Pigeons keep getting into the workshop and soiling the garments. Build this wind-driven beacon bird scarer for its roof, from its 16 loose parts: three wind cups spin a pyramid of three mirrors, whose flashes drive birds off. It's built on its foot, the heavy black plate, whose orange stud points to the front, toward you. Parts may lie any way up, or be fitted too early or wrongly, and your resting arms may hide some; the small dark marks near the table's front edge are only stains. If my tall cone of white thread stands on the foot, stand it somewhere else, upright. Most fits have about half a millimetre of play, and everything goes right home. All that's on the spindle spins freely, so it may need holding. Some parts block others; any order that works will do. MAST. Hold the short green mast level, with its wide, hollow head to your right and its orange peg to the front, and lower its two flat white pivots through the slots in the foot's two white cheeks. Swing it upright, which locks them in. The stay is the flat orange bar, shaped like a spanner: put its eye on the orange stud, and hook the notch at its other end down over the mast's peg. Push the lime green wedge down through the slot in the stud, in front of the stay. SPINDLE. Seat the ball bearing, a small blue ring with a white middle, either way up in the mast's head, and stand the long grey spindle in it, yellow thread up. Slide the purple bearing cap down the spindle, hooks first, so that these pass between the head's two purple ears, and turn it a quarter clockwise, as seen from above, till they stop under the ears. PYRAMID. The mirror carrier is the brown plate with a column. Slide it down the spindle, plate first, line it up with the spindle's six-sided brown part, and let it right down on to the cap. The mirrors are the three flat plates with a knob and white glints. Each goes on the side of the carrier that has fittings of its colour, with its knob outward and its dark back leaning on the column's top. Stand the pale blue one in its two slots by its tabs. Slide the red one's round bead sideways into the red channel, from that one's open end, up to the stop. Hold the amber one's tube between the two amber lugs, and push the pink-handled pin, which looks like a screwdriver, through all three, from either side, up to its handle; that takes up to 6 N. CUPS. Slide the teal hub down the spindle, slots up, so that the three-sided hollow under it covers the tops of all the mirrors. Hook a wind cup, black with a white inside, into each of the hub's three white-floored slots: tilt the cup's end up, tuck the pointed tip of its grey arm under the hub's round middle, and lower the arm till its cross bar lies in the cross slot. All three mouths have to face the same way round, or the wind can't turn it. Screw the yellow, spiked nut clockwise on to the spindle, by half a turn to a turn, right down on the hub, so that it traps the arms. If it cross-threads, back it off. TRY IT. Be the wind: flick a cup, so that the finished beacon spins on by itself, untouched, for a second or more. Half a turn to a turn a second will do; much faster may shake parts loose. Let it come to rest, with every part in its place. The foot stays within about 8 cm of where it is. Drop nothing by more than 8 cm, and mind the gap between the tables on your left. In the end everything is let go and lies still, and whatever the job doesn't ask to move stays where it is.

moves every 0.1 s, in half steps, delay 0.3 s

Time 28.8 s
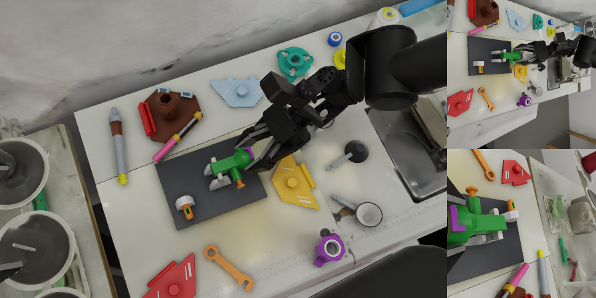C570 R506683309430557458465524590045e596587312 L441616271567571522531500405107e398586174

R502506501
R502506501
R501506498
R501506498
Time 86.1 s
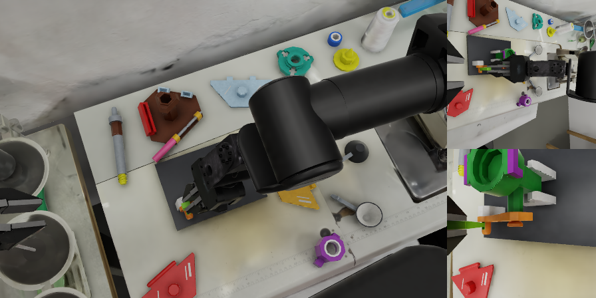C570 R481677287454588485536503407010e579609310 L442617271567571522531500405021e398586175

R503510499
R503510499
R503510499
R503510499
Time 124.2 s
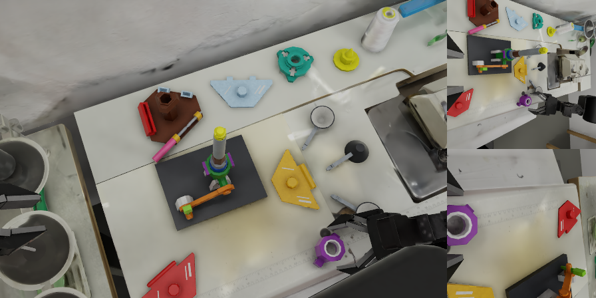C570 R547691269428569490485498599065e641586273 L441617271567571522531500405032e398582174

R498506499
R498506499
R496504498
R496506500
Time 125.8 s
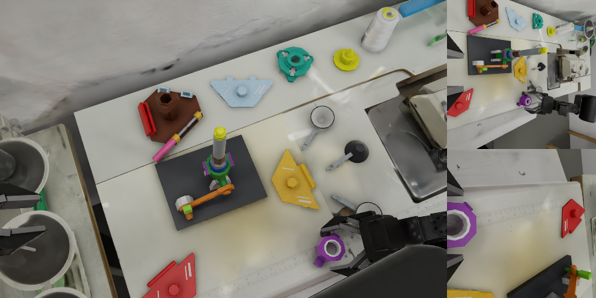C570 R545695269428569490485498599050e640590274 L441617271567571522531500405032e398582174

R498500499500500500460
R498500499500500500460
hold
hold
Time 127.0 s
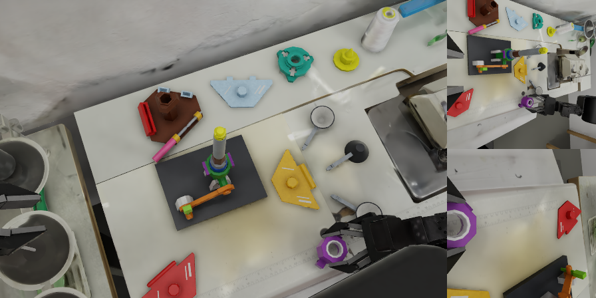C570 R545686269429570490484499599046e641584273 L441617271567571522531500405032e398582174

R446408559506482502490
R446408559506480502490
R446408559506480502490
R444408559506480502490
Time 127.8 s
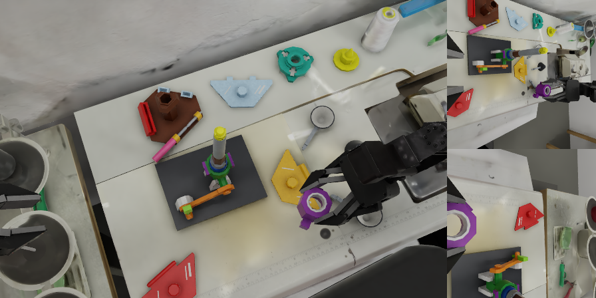C570 R529655284435570472461501592046e639581277 L441617271567571522531500405032e398582174

R445406561506482502490
R443404560505482504490e434562563
R443404560505482504490e422558564
R443406556503482503490
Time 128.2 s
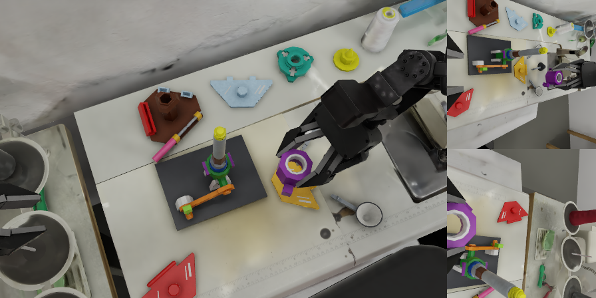C570 R517635296441571462446500584046e629591289 L441617271567571522531500405032e398582174

R444410554503482503490
R445414551503482503490
R448454525502482501490
R445490500502482501490
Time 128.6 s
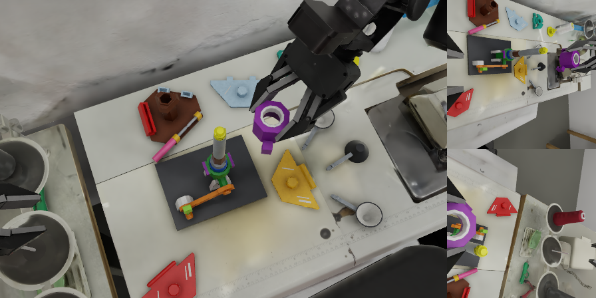C570 R508620305445571455436498577046e615597300 L441617271567571522531500405032e398582174

R456524476500482500490
R464540467502486501490
R477536473500490500490
R485526478498492499490
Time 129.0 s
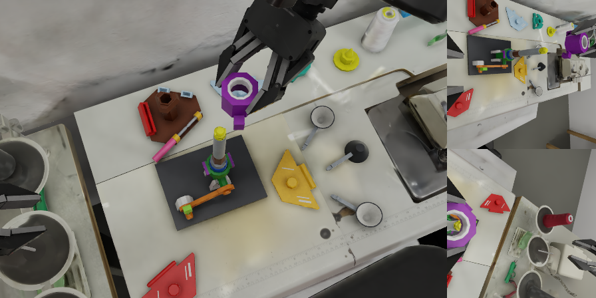C570 R498616306451571450426497568046e602599307 L441617271567571522531500405032e398582174

R492512492
R499504497
R499500502
hold
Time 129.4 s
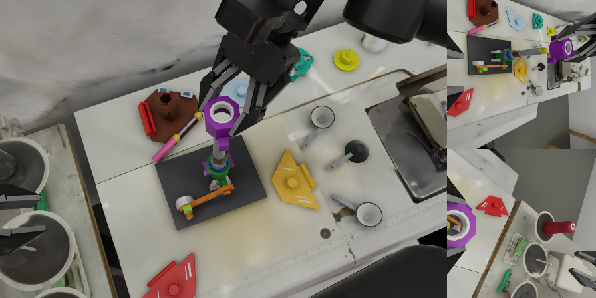C570 R494622302454571447423498564046e599601308 L441617271567571522531500405032e398582174

R499512502
R498524504
R499530502499500502490
R501522503
R501524503
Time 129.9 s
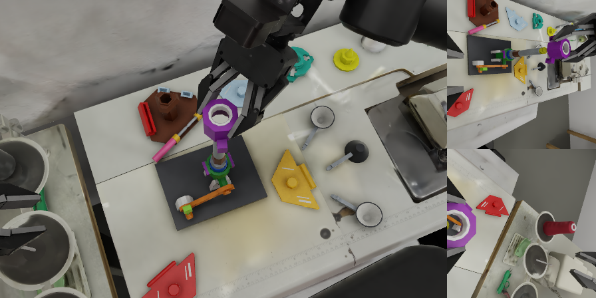C570 R494624302454571447423497564046e598602308 L441617271567571522531500405032e398582174

R500526504
R501530503
R502522501
R502524501
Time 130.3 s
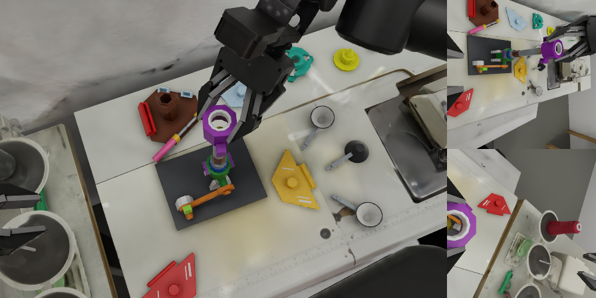C570 R493629303453571447423497564046e599604307 L441617271567571522531500405032e398582174

R499528502
R501532503
R502526501
R500526500
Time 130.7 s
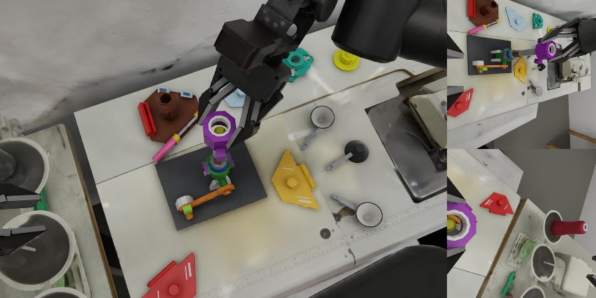C570 R493634303453571447423497564046e599606306 L441617271567571522531500405032e398582174

R499528502
R499530502
R500530500
R500524500
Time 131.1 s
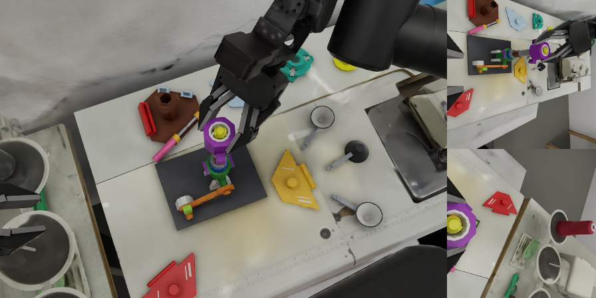C570 R493640303453571447423497564046e600608305 L441617271567571522531500405032e398582174

R500524500
R500524500
R500526500
R500524500
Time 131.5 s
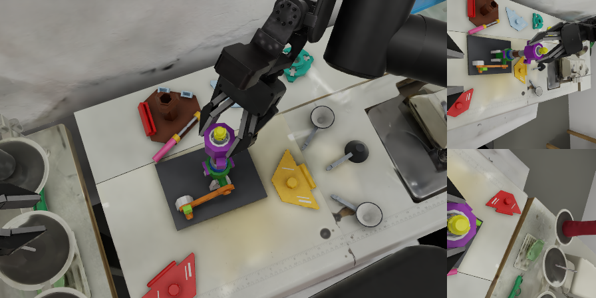C570 R493645303453571447423497564046e600610304 L441617271567571522531500405032e398582174

R500522500
R500520500
R500514500
R500514500
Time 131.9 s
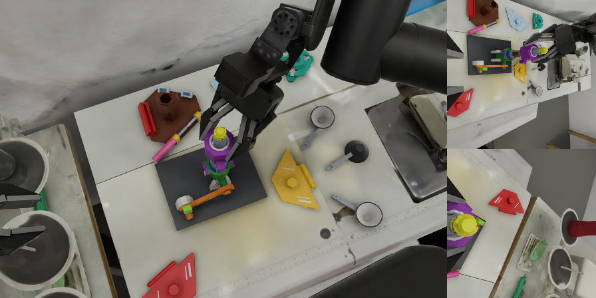C570 R493649303453571447423497564046e600611303 L441617271567571522531500405032e398582174

R499514502
R500514500
R500512500
R498512499
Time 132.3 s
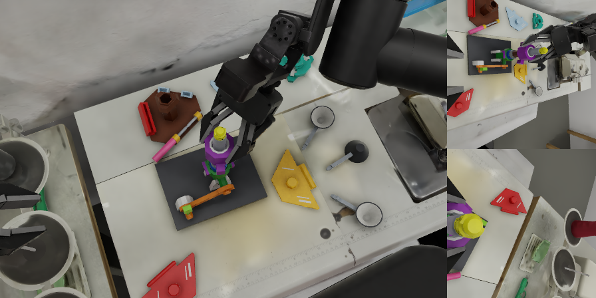C570 R493652303453571447423497564046e600612303 L441617271567571522531500405032e398582174

R499510502
R500508500
R500508500
R500508500
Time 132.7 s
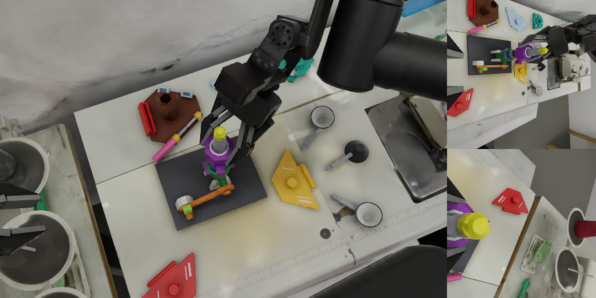C570 R493654303453571447423497564046e599613302 L441617271567571522531500405032e398582174

R499508502
R500506500
R500506500
R500506500
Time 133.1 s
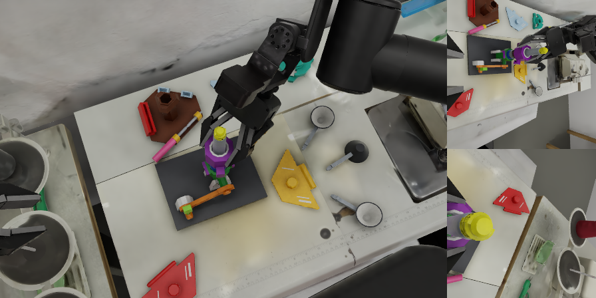C570 R493656303453571447423497564046e599614302 L441617271567571522531500405032e398582174

R500506500
R500506500
R499506502
R499506502
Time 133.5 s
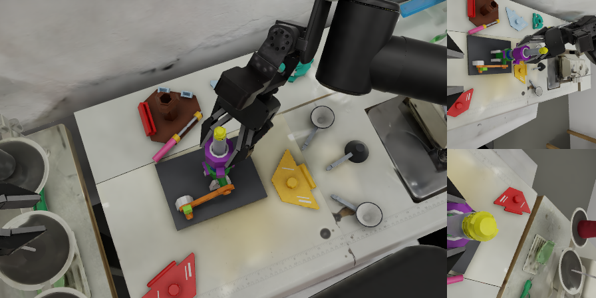C570 R493657303453571447423497564046e599614302 L441617271567571522531500405032e398582174

R500504500
R500504500
R500506500500498500490
R500506500
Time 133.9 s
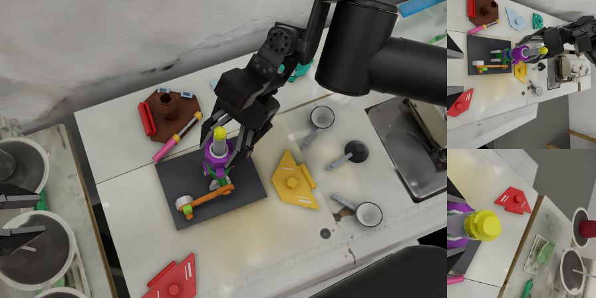C570 R493658303453571447423497564046e599615302 L441617271567571522531500405032e398582174

hold
hold
hold
hold
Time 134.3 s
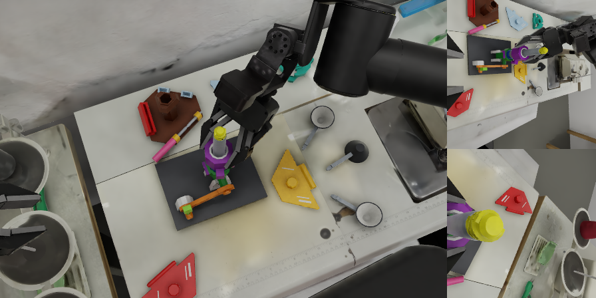C570 R493659303454571447423497563046e599615302 L441617271567571522531500405032e398582174

hold
R500504500
R500506500
R500506500
R500504500
R499504502
R499504502
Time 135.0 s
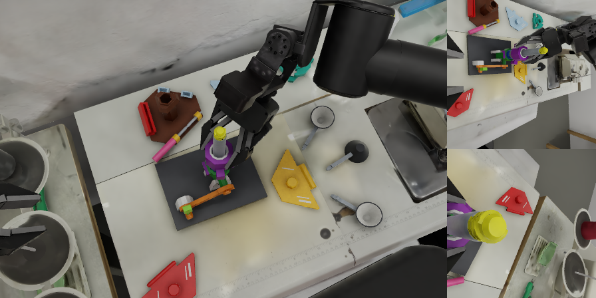C570 R493660303454571446422497563046e599615302 L441617271567571522531500405032e398582174

R500506500
R498506499
R497506501
R499504502
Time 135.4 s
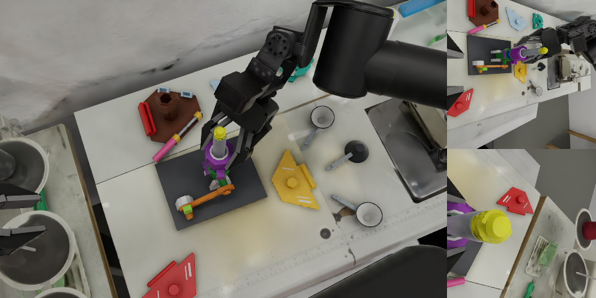C570 R493660303454571446422497563046e599615302 L441617271567571522531500405032e398582174

R500504500
R500504500
R499506502
R499506502
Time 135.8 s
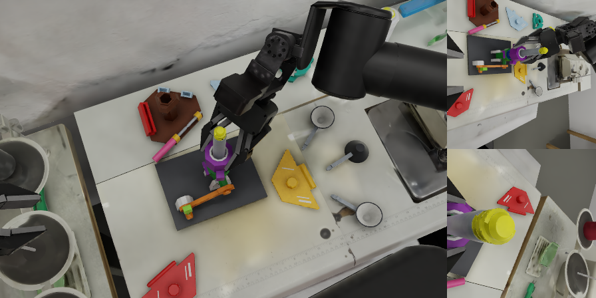C570 R493661303454571446422497563046e598616301 L441617271567571522531500405032e398582174

R500506500
R500504500
R499504502
R499504502
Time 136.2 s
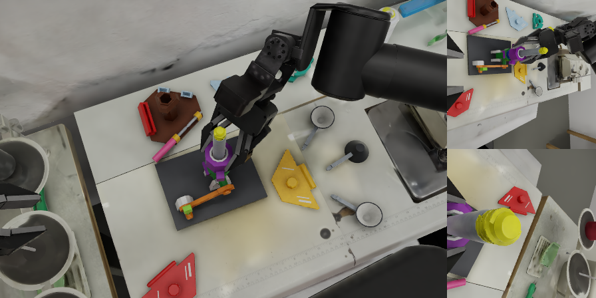C570 R493663303454571446422497563046e598616301 L441617271567571522531500405032e398582174

R500506500
R500506500
R497506501
R497504501
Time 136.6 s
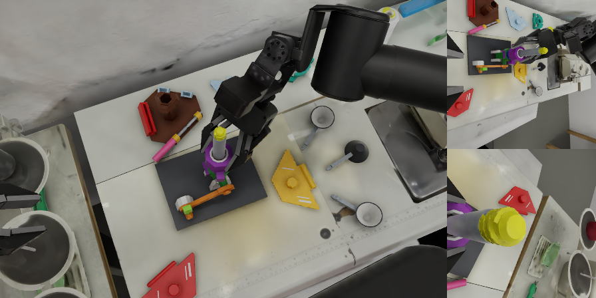C570 R493664303454571446422497563046e598616301 L441617271567571522531500405032e398582174

R500504500
R500504500
R499506502
R499506502
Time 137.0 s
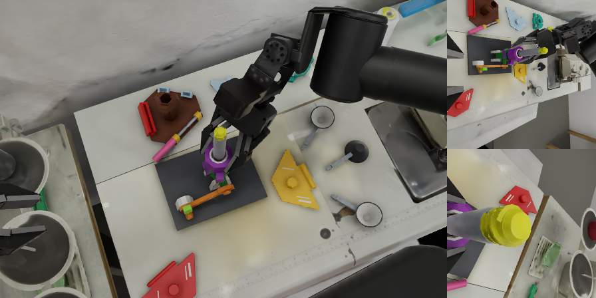C570 R493664303454571446422497563046e598617301 L441617271567571522531500405032e398582174

R499506502
R500504500
R500504500
R500504500
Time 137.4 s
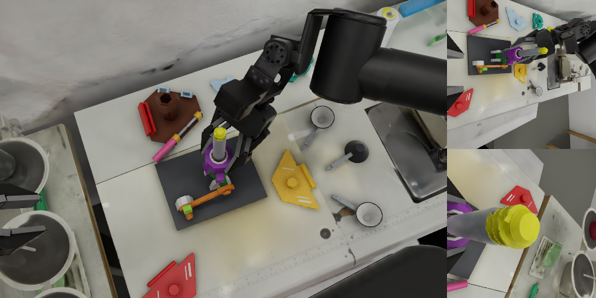C570 R493666303454571446422497563046e598617301 L441617271567571522531500405032e398582174

R499506502
R499506502
R498504499
R498504499
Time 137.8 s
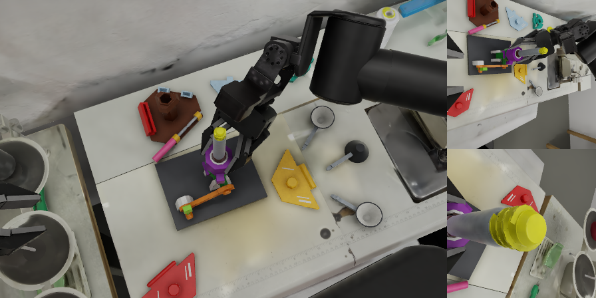C570 R493666303454571446422497563046e598617301 L441617271567571522531500405032e398582174

R499506502
R499506502
hold
hold
